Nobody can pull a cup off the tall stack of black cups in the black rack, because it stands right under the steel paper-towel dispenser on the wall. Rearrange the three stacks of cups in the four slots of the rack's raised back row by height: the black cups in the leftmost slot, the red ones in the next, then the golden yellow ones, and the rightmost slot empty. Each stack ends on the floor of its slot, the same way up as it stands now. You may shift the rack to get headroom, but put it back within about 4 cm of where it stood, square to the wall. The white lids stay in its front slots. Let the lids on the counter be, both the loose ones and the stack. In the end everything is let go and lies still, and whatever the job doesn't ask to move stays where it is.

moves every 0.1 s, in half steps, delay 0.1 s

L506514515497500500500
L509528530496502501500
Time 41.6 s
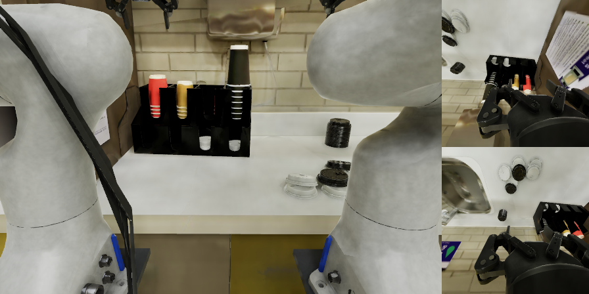C519 R571489421499587550400499498088e556447271 L457490422499587550400500498088e441446272

L517546552493504500493
L523560567490504500493
L526560570488504501494
L529562575486506500495
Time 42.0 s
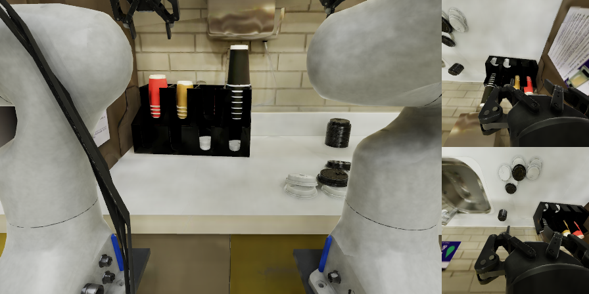C519 R571489421499587550400499498088e556447271 L459497428499588547400500499080e442439280

L532558578486506500494
L532554583487506499494
L533556587487506499495
L534556589488506501495
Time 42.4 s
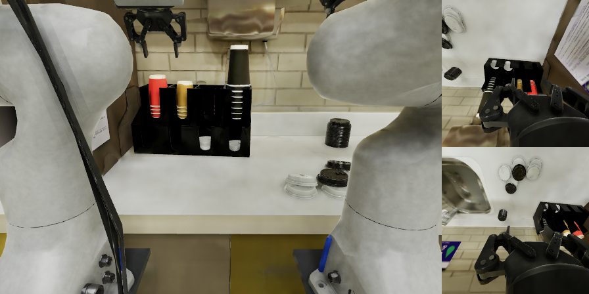C519 R571489421499587550400499498088e556447271 L462507437500591541400500501074e443430294

L532556590488506501500
L531558591487506502494
L529558592487508502494
L529558592487508502500
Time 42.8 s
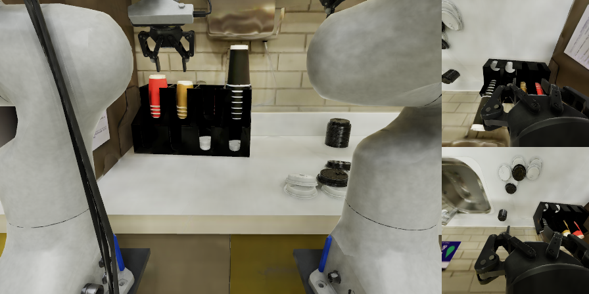C519 R571489421499587550400499498088e556447271 L466516447501594535400500503064e445423312

L528560593488508501495
L526562592488508501495
L525564590488506501500
L525568586490506503500
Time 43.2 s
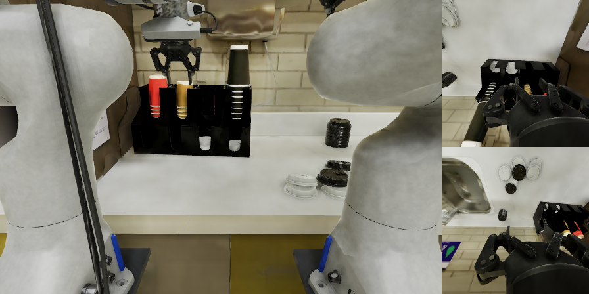C519 R571489421499587550400499498088e556447271 L469526457502596529400500505059e446420331

L522572582490506503500
L522574578491504501500
L517552562493502500500
L516548553496502501492
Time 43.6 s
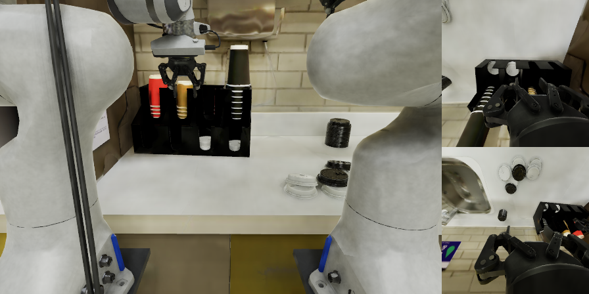C519 R571489421499587550400499498088e556447271 L472537465502597523400500508059e447422346

L513540545496500501492
L511536539498500501494
L510534535498498501500
L508528531
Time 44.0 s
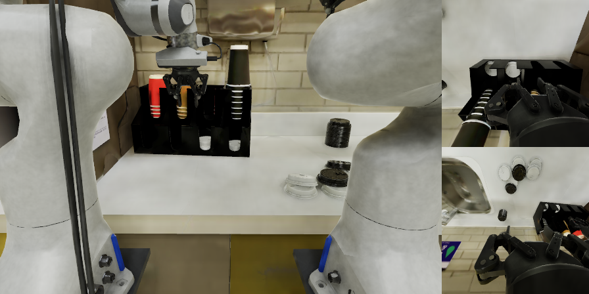C519 R571489421499587550400499498088e556447271 L472544469502598521400500509050e447424355

L507518527500498500500
L507514524
L505510521500498500500
L505510521
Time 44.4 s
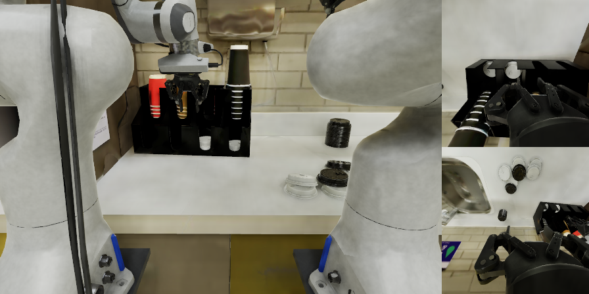C519 R571489421499587550400499498088e556447271 L473548471502598520400500509050e447425360

L504512519
L504514522500500500500
L504510519
L503504518
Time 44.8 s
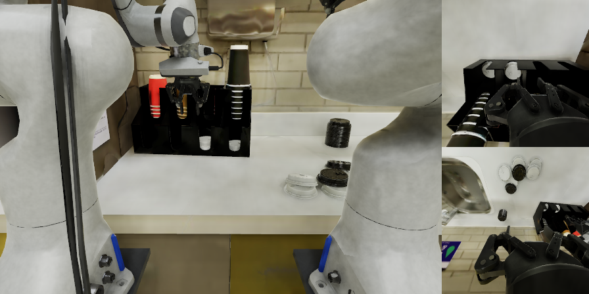C519 R571489421499587550400499498088e556447271 L473550471502598518400500509050e447426362

L503498518
L503494515
L503494515
L502494513
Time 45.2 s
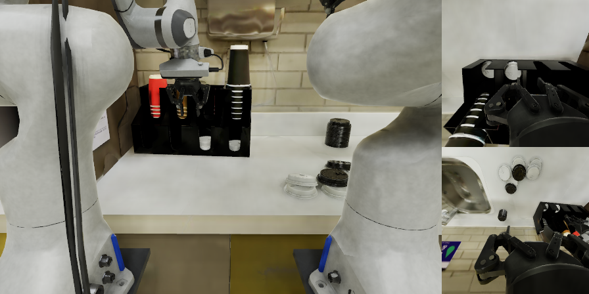C519 R571489421499587550400499498088e556447271 L473550472502598518400501509050e447426363

L502494513
L502494513
L502494513
L502494513
L503496510
L503498508
L502500503
hold
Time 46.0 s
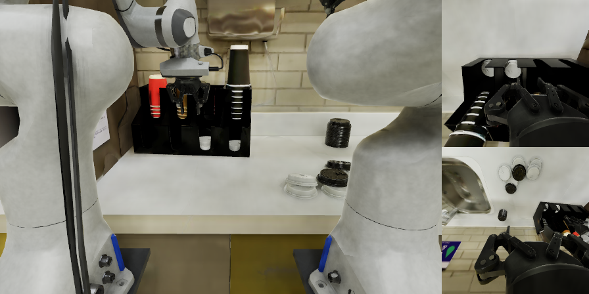C519 R571489421499587550400499498088e556447271 L473550474502598519400500509050e447427364

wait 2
L502520503
L501540509
L502566513500498500496
L503584518
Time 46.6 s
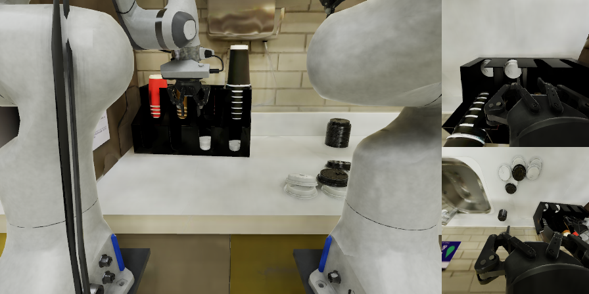C519 R571489421499587550400499498088e556447271 L474553474502598520400500509050e447428366

L501580519500498500495
L500572520
L497534517500498500460
L497500512501500502460
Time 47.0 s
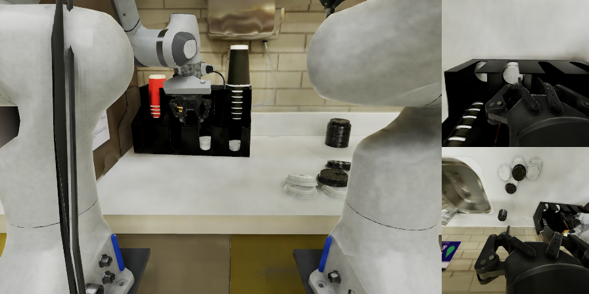C519 R571489421499587550400499498088e556447271 L474565476502598519400501508042e447431373

L497484510501500502460
L496480505501500502467
L497480482500500503476
L500476463498500504485
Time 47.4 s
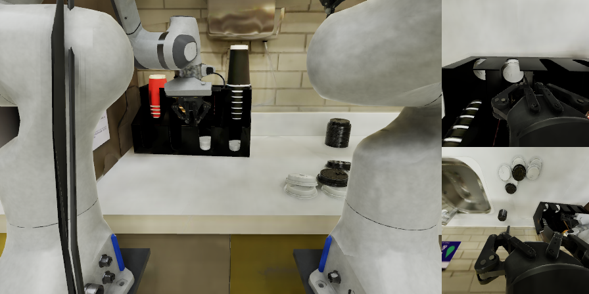C519 R571489421499587550400499498088e556447271 L475564478503598520400501508006e447432375

L505476435498500504495
L509474410498498504495
L514474386498498504495
L516474375
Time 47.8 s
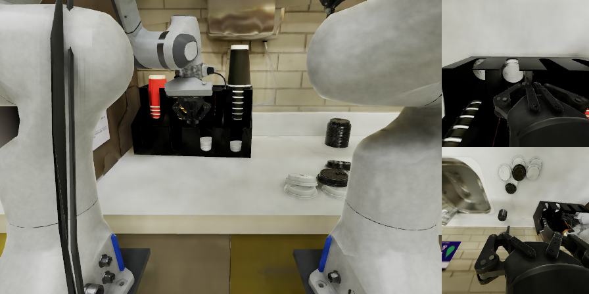C519 R571489421499587550400499498088e556447271 L476564473502598519400501508005e448431372

L516474371501498502495
L514474372501496502495
L512476376
L510478387503494500495
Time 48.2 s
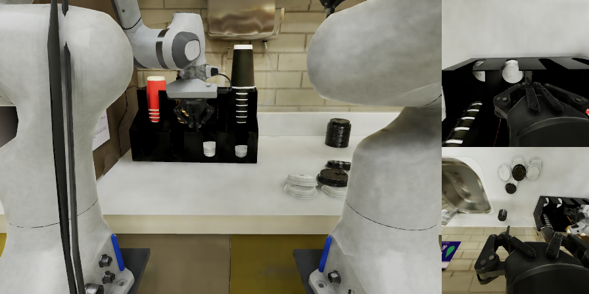C519 R571489421499587550400499498088e556447271 L479564458502598518400500507005e449427364

L507480404503494500495
L505482418503494500495
L505482428
L503484436
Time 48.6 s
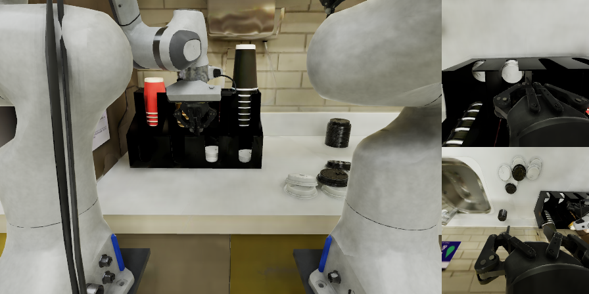C519 R571489421499587550400499498088e556447271 L481564449501598518400500504005e449424357

L502484442
L502484447
L504486450
L502486452503496500495
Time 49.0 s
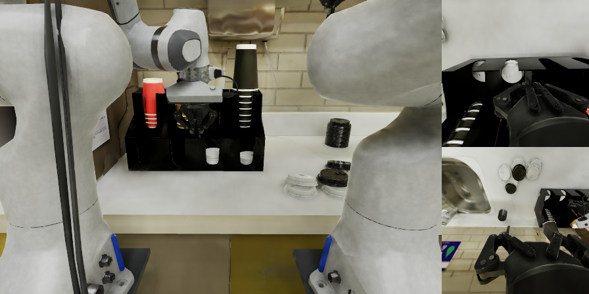C519 R571489421499587550400499498088e556447271 L481564445501598518400500504005e449423354

L505486452
L503488453
L502488459501498502530
L502488464501500502530
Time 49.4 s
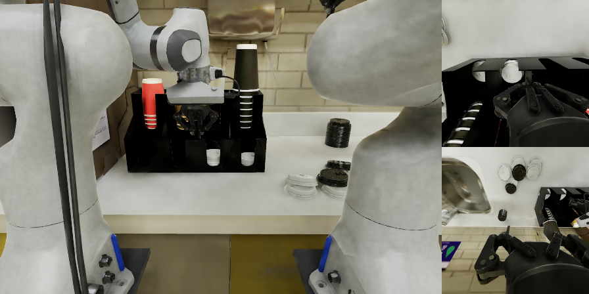C519 R571489421499587550400499498088e556447271 L482564442501598519400501502006e449423352

L499488468501500502529
L497488472501500502520
L495488476501500502511
L496490478
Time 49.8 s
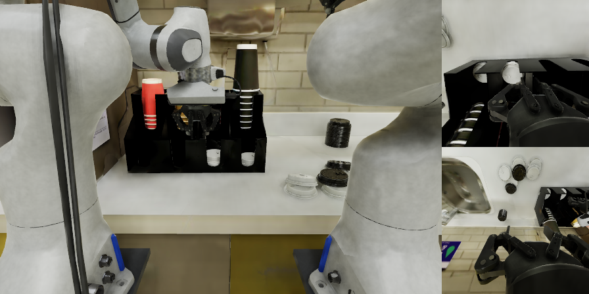C519 R571489421499587550400499498088e556447271 L482564441501598519400500503035e450423351

L496490478
L496490478
L496490478
L496490478
L496490478
L496490481
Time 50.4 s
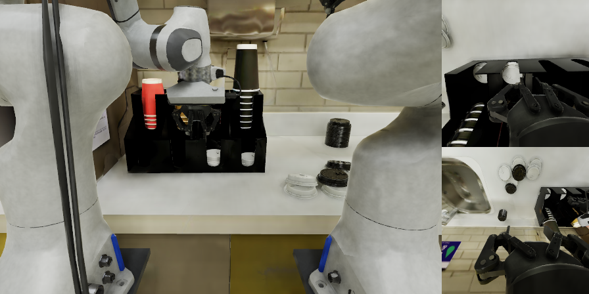C519 R571489421499587550400499498088e556447271 L482563440501598519400500503035e450422350

L495492486
L495494493
L494498499
L497502502
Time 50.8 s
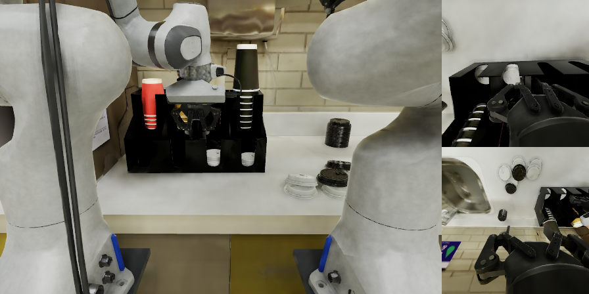C519 R571489421499587550400499498088e556447271 L482562438500598520400500503035e449422347

L500504503
L500506503
L500504503
L501504504
L501504504
L501504504
L501504504
L501504504
L501504504
L502504503
L502504503
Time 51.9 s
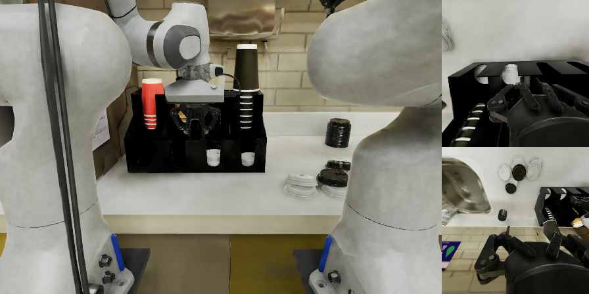C519 R571489421499587550400499498088e556447271 L481562438500598520400499503035e449422346

L502504503
L504484502
L503462500
L501422502500500500509
L498386504503500500509
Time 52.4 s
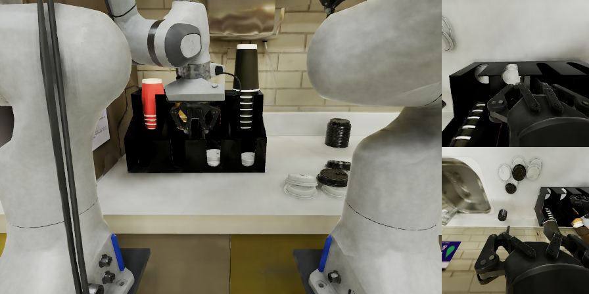C519 R571489421499587550400499498088e556447271 L482559437500598519400500501037e449421342

L490362520513498501515
L483350534521496502508
L471358555530490503515
L464372570535486504509
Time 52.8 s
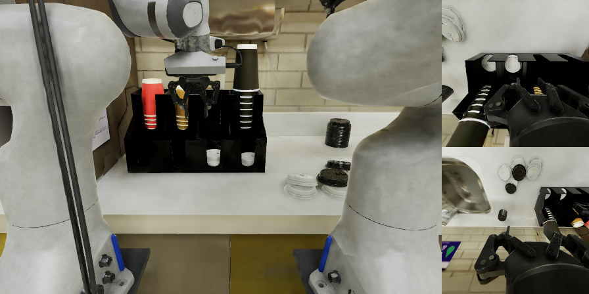C519 R571489421499587550400499498088e556447271 L481539442500596528400500498054e447420330

L455384584539482506516
L452392594543480509509
L457404602545480507515
L461416604543480506508
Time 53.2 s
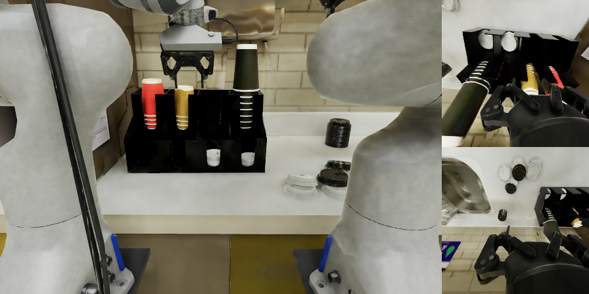C519 R571489421499587550400499498088e556447271 L474522454494588546401499488072e448421322

L470462595533484506508
L477502588524488503500
L488538573513494501500
L498556563506500498500
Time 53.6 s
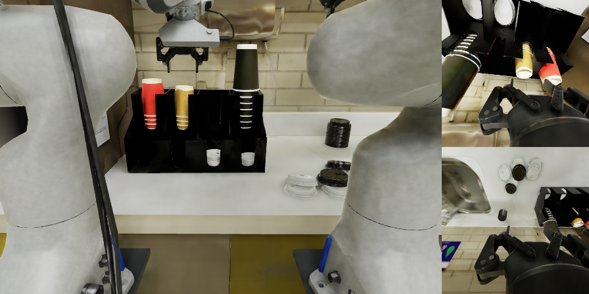C519 R571489421499587550400499498088e556447271 L469517464487580558402498480080e452421324

L506548550
L510542545
L509534540
L510530537
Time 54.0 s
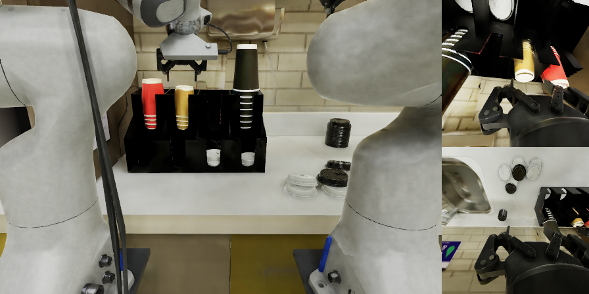C519 R571489421499587550400499498088e556447271 L468524468486580558402498480080e453421332

L510528535
L511524532
L511522532501502494500
L512522531501502494500
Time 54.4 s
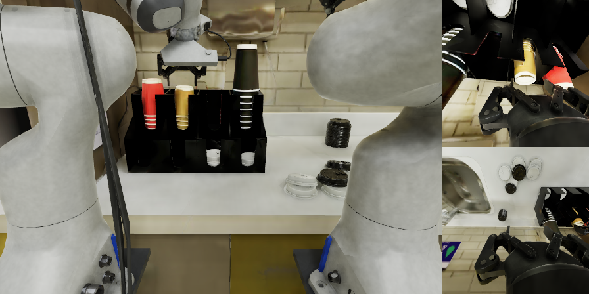C519 R571489421499587550400499498088e556447271 L467527470486580558402497479080e453421337

L512522531501504494500
L511522529501504494500
L511516526503504493500
L514510522503504493500
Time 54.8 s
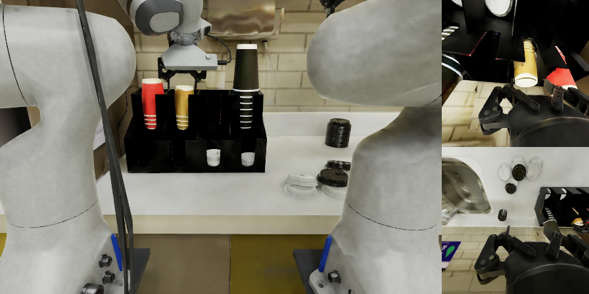C519 R571489421499587550400499498088e556447271 L467529471485580558402497479080e452421340

L514506520503504493500
L514504517501504494500
L514502517501504494500
L513504518501504494500
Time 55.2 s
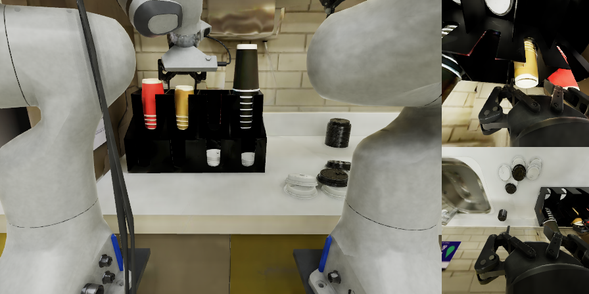C519 R571489421499587550400499498088e556447271 L467530472486580559402498479080e451421342

L513504515501504494500
L513504515501504494500
L513504515501504494500
L513504515501504494500
L513504515501504494500
L510504515
L505504511
L503502508
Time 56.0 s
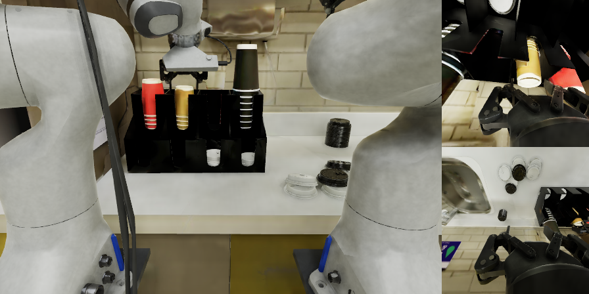C519 R571489421499587550400499498088e556447271 L469530473488580559402500480080e451421343

L502500503
hold
hold
hold
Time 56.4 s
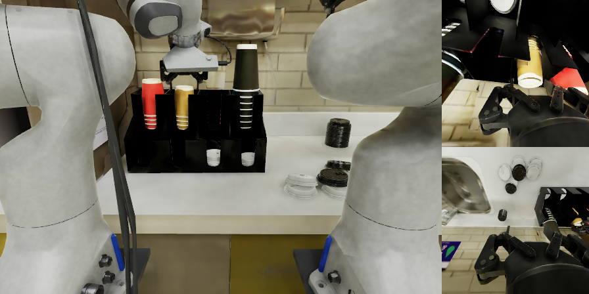C519 R571489421499587550400499498088e556447271 L469530474489580559402500481080e451421344

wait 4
L498500501501500502460
L498500501501500502460
L500500500500498500460
L500500500500498500460
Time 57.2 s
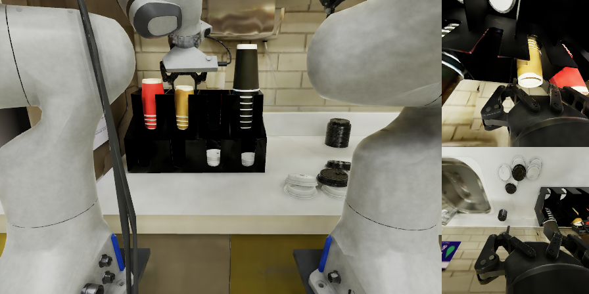C519 R571489421499587550400499498088e556447271 L469530474488580559402499482059e451421344

L500500500499498498460
L499502498499498498460
L499502498499498498460
L499502498499498498460
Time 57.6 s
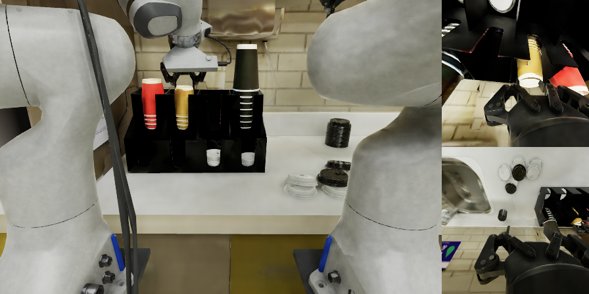C519 R571489421499587550400499498088e556447271 L469530474488580559402499482053e451421344

hold
hold
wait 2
L498480494
L497460492
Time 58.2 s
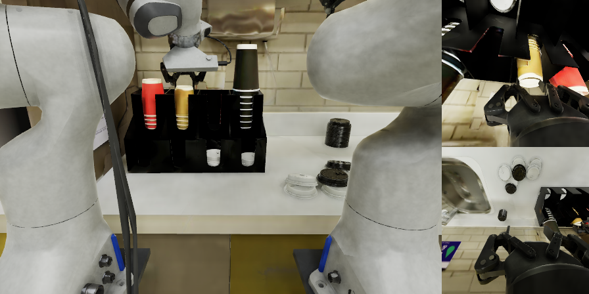C519 R571489421499587550400499498088e556447271 L469530474489580559402501480053e451421343

L495428486
L490400480502502506490
L490382475501502509490
L490374473501500509490
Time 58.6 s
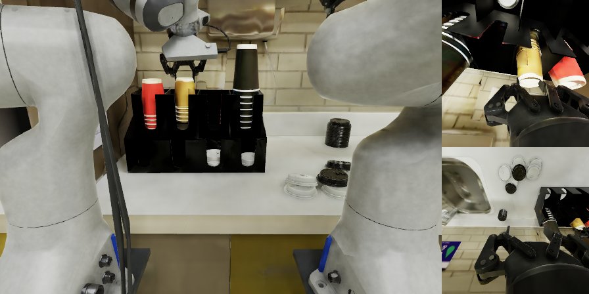C519 R571489421499587550400499498088e556447271 L469519476491580559402503481053e451421337

L493372473501500509490
L495372476500500507490
L502376482499504506490
L507378485496508505490
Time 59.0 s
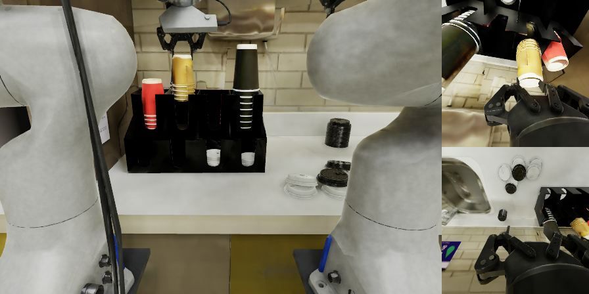C519 R571489421499587550400499498088e556447271 L468501474489579560402502480053e452421326

L531412488495520503490
L553444489495532503490
L572474490495540503490
L579490490495544503490
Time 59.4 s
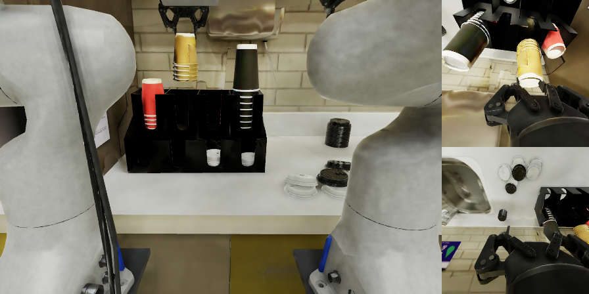C519 R571489421499587550400499498088e556447271 L475490473496579562400501492053e450421322

L583494495497544502490
L579494500497544502490
L560494504498534501490
L553496509498530501490
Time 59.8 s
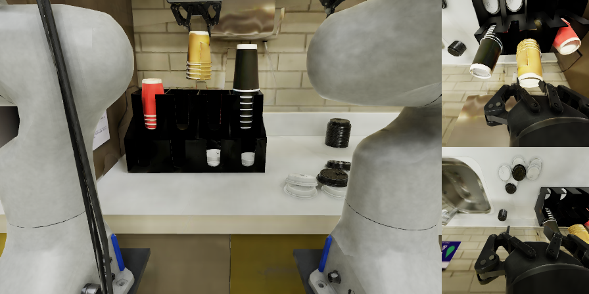C519 R571489421499587550400499498088e556447271 L486489472507580560401500511053e448421323

L547498508500528500490
L546498509500526500490
L540498508500522500490
L530504508500518500490
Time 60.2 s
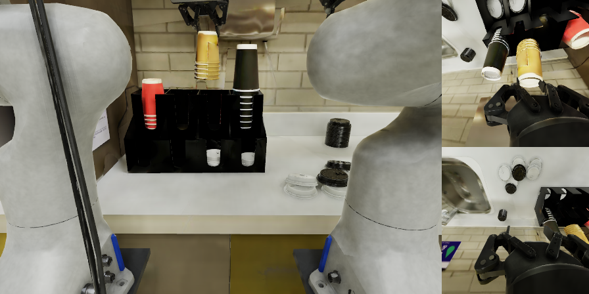C519 R571489421499587550400499498088e556447271 L491490472514580558402500522053e446420325

L522508506500512500490
L515514507500510500490
L513516505500508500490
L512518503500508500490
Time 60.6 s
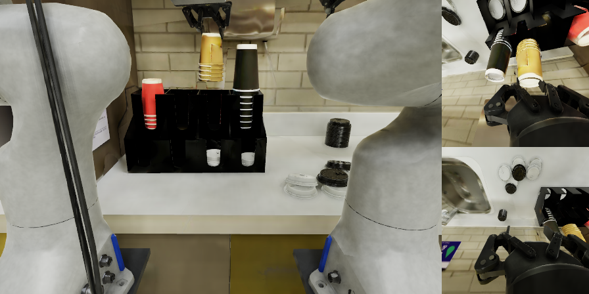C519 R571489421499587550400499498088e556447271 L494491473516580558403500526053e446420327

L510514503502506499490
L507510500
L506506498
L504504495
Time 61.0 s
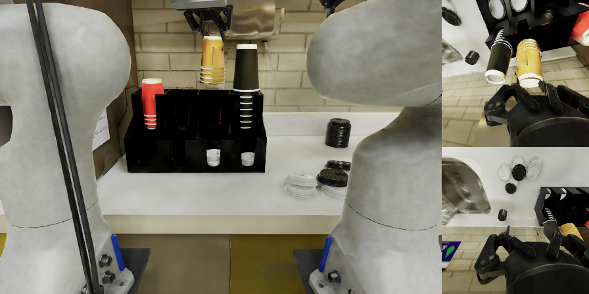C519 R571489421499587550400499498088e556447271 L494493473517580558404501527053e446420328

L504502495
L503502493
L503502493
L503502493
L503502493
L503502493
L501502494
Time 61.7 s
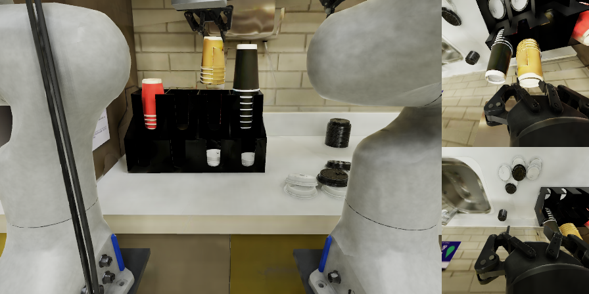C519 R571489421499587550400499498088e556447271 L495493473517580558404501527053e446420329

L499500496
L499500496
L498498497
L499498496
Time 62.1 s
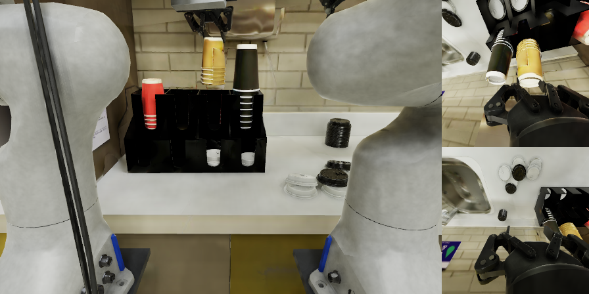C519 R571489421499587550400499498088e556447271 L495494473518580558404501528053e446420329

L498498497
L499498496
L499498496
L500498497
L500504497
L499512498
L500520497
L502524499
L503528500
L503530500
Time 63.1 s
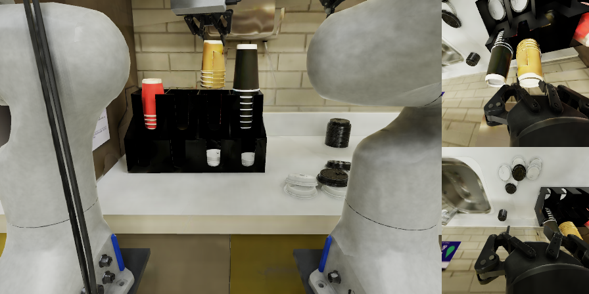C519 R571489421499587550400499498088e556447271 L495497473518580558404501528053e446420329

L501534502
L501536502
L502546503
L503554505
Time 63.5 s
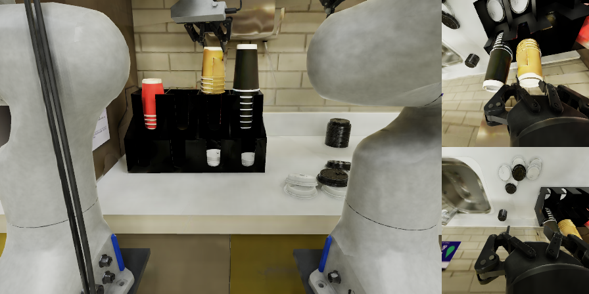C519 R571489421499587550400499498088e556447271 L495502473518580558404501528053e446420332

L503564508
L504572509
L505574511
L505574511
